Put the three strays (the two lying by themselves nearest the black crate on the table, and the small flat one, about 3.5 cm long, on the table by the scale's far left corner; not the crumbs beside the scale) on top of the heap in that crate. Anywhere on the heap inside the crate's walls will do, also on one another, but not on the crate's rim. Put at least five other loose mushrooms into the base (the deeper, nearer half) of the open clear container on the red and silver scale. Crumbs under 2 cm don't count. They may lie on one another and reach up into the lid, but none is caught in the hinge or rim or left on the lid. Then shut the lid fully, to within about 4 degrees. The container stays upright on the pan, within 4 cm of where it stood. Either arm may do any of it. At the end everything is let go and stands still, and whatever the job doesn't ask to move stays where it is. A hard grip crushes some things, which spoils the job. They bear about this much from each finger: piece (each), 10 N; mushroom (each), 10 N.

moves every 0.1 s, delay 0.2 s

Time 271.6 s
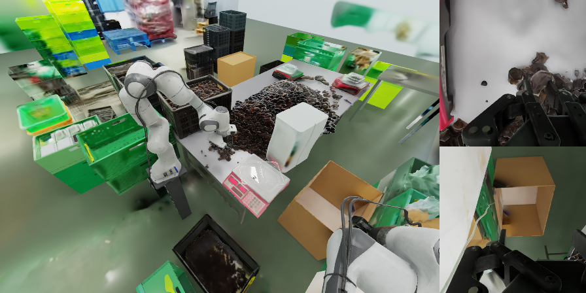C548 R620651286537588530440498580087e511609183 L504718440504600502424502565025e411582426

L555473446498535504500
L553480449499532505500
L551485451499530505500
L548491454499527505500
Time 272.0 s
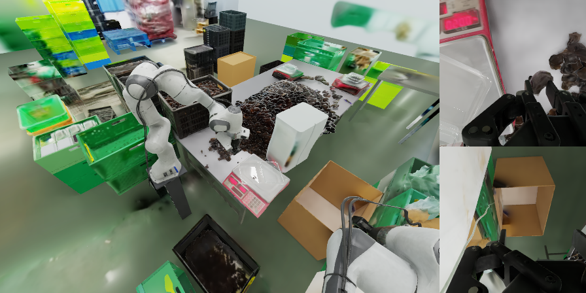C548 R620651286537588530440498580087e511609183 L521708424505600502454501589025e417582424

L546495457499524505500
L543497460499520505500
L540498463499517505500
L535500467499514504500
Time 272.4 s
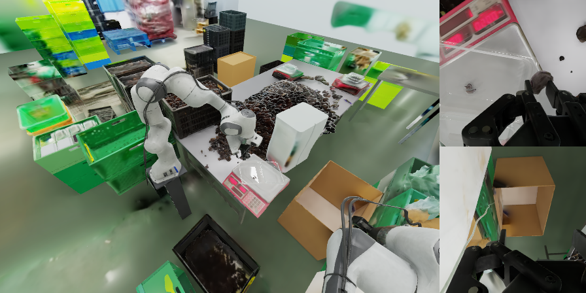C548 R620651286537588530440498580087e511609183 L536705411505600501480500598025e428584422

L531502471499512504500
L522511478500508504500
L514518484500505504500
L507523491500503504500
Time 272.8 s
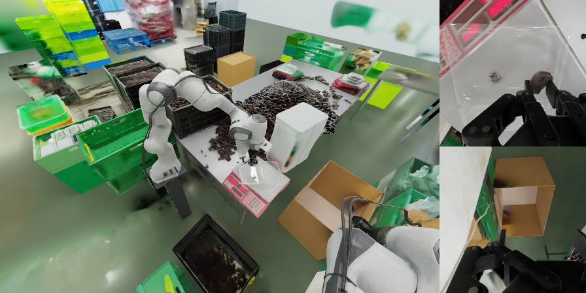C548 R620651286537588530440498580087e511609183 L547706401504600499494501600025e439588420

L503525496501502503500
L503522498
L503518498
L503512499
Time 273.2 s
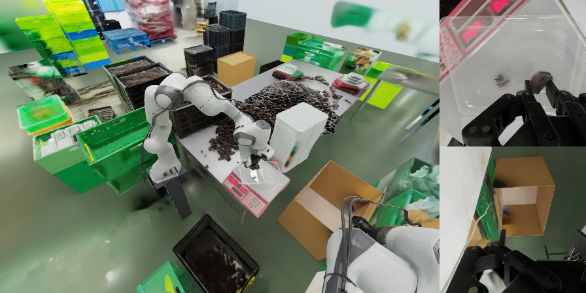C548 R620651286537588530440498580087e511609183 L548714399501600499496501600025e446591419

L503508499
L502502499
L502498499
L502496499
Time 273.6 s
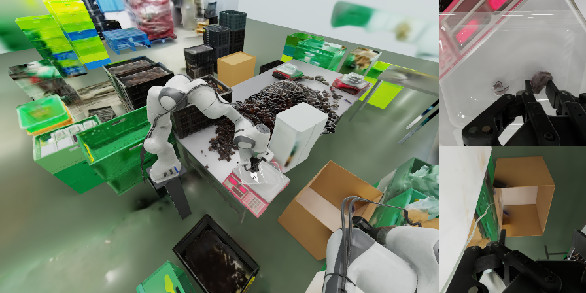C548 R620651286537588530440498580087e511609183 L549720399500600499497501600025e449593419

L502496499
L502496499
L502496499
L501496499
L501497500
L500498501
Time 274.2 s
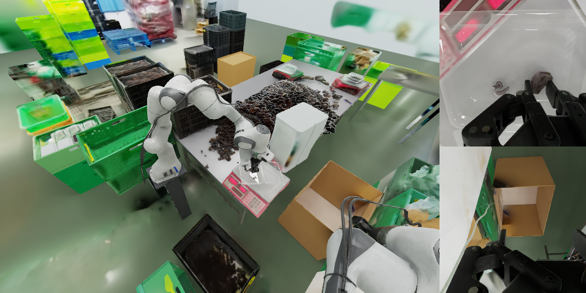C548 R620651286537588530440498580087e511609183 L549720398501600499498501600025e449593419

L499498502
L498499502
L498499502
L498499501
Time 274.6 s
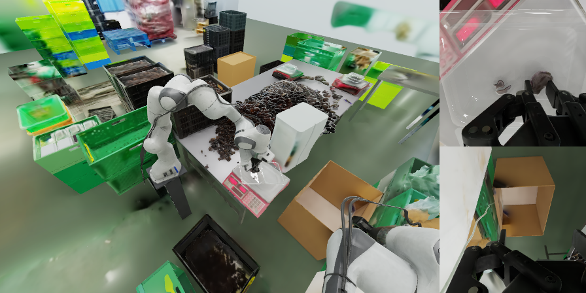C548 R620651286537588530440498580087e511609183 L550719398501600500498500600025e449593418

L498499501
L498499500
L498499500
L498499500
L498499500
L498499500
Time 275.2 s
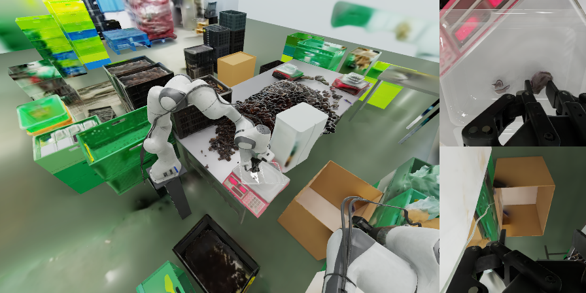C548 R620651286537588530440498580087e511609183 L550719398501600500498500600025e449593418

L498499500
L498499500
hold
hold
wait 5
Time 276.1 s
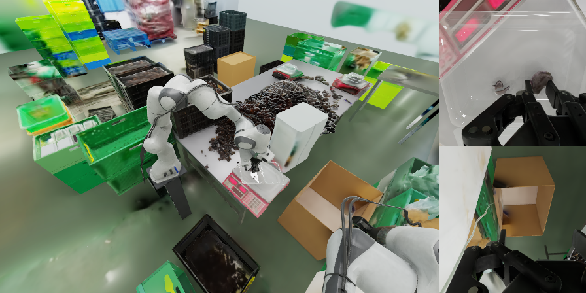C548 R620651286537588530440498580087e511609183 L549719398501600500497500600025e449593418

hold
L500500500500500500511
L500500500500500500511
L500500500500500500509
hold
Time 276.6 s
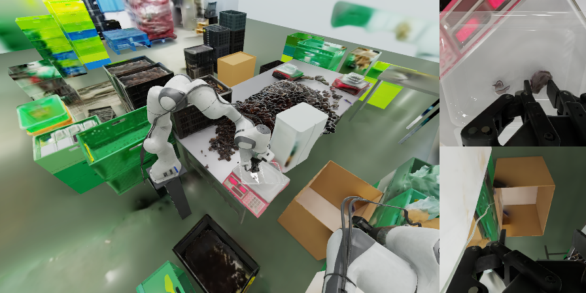C548 R620651286537588530440498580087e511609183 L549719398501600500497500600032e449593418

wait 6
L500492500
L500484500
L499472501
L499462501
L493462505499498500500
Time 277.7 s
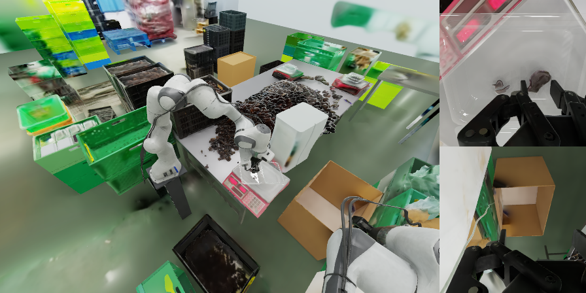C548 R620651286537588530440498580087e511609183 L549717399500600500497500600037e448592418

L487466510499496500500
L475479519498491500500
L464491527497488500500
L448500537496482500500
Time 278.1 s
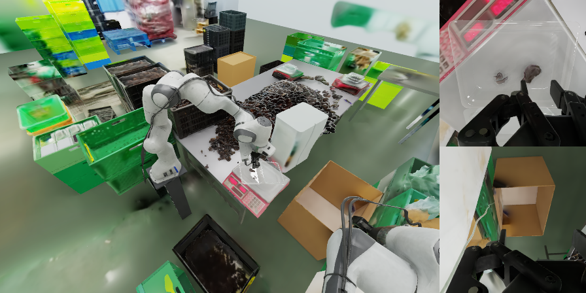C548 R620651286537588530440498580087e511609183 L547706400501600501495499600037e441589419

L438504543496477500500
L433508546495472499500
L431510547495468497500
L431515546495465496500
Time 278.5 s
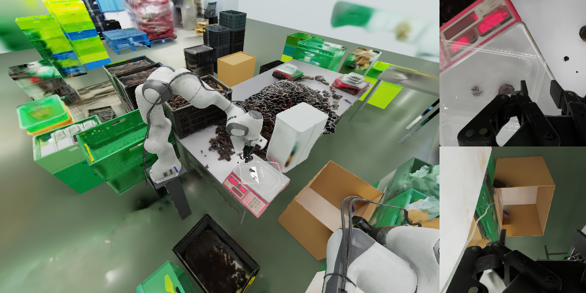C548 R620651286537588530440498580087e511609183 L534706411497600500478499598037e431585422

L432519546495464496500
L433521545496463497500
L435523544496462497500
L437523544496461497500
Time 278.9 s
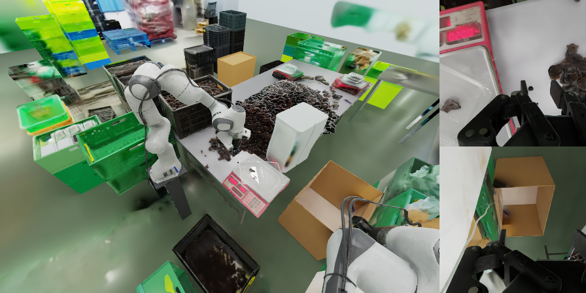C548 R620651286537588530440498580087e511609183 L514710426496600496446501584037e416582424

L438523544496461497500
L438522545497462498500
L439522545497463498500
L442521544498466498500
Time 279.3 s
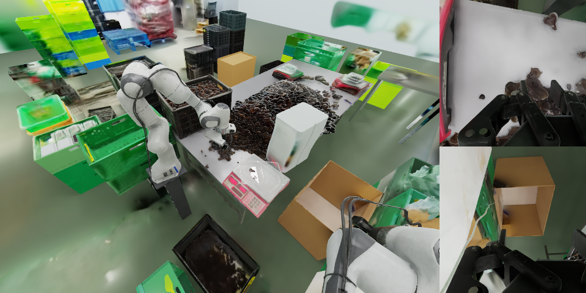C548 R620651286537588530440498580087e511609183 L494718441495600492418501558037e406582425

L445521543498469498500
L452519540499473498500
L457517537500477498500
L466514532502483498500
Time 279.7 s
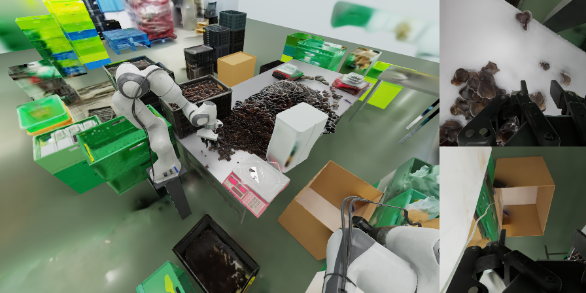C548 R620651286537588530440498580087e511609183 L475725454496599487404500527037e399582424

L472512528502487498500
L481509522503491498500
L487507518503493498500
L494504513503496498500
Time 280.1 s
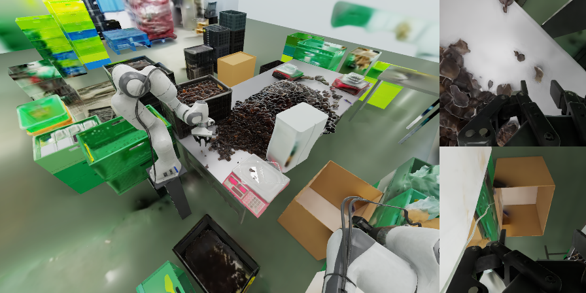C548 R620651286537588530440498580087e511609183 L464729462497599485401499510037e397582424

L498503510503497497500
L501502508503498497500
L501502508503499497500
L501502507502499497500
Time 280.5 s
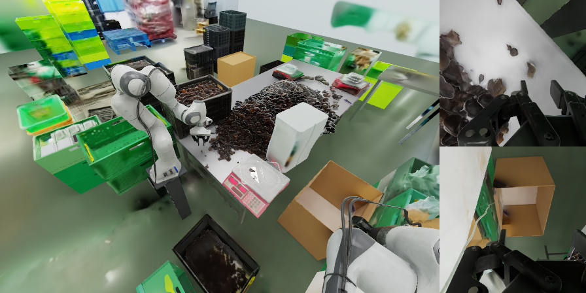C548 R620651286537588530440498580087e511609183 L461730464497599485400498506037e397582424

L501502508502499497500
L501502506
L500501504
L500501502
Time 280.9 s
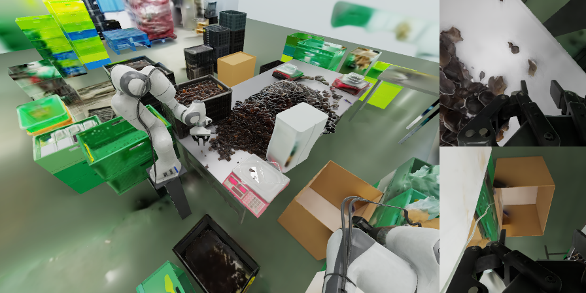C548 R620651286537588530440498580087e511609183 L461730465499599486400500505037e397582424

hold
hold
hold
hold
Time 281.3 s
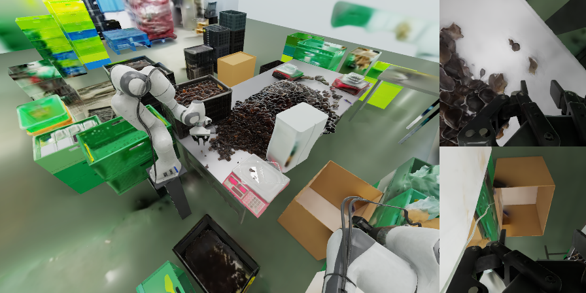C548 R620651286537588530440498580087e511609183 L461730466500599487400501504037e397582424

hold
L500506497500499501489
L500512493500499501489
L500520489500498501492
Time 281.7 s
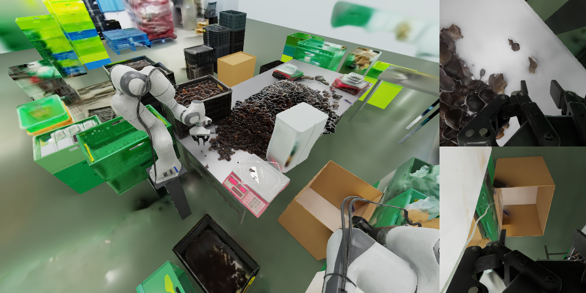C548 R620651286537588530440498580087e511609183 L461730466500599487400501505035e397582424

L500526485500497501500
L502529485
L502531487
L500530490
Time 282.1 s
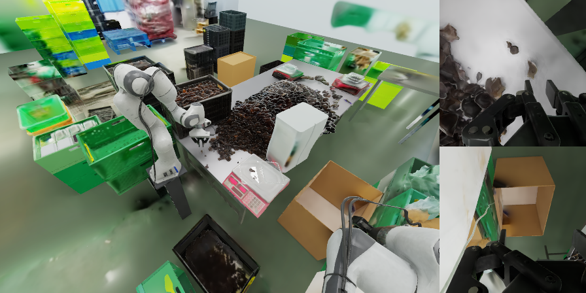C548 R620651286537588530440498580087e511609183 L460734464501599487400501503025e402582426

L498528492
L498524494
L500520495
L501516496
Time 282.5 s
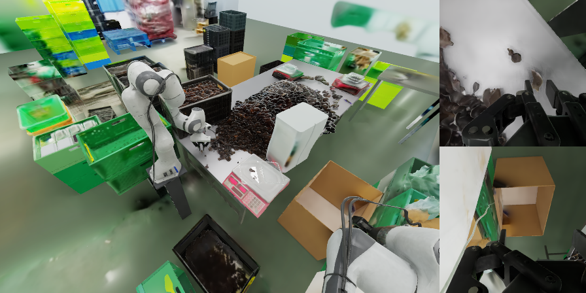C548 R620651286537588530440498580087e511609183 L461741462501599487400501503025e413582428

L503513496
L505509496
L507505496
L509503496
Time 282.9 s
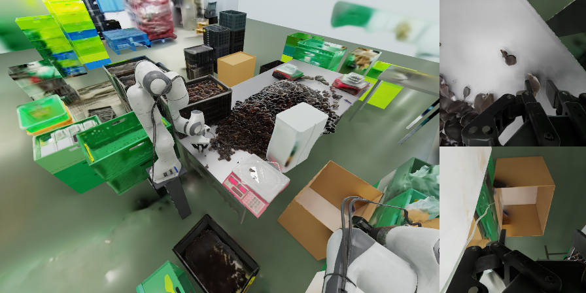C548 R620651286537588530440498580087e511609183 L459746461500599488400500502025e420583432

L510502496
L510502496
L508502496
L505502498
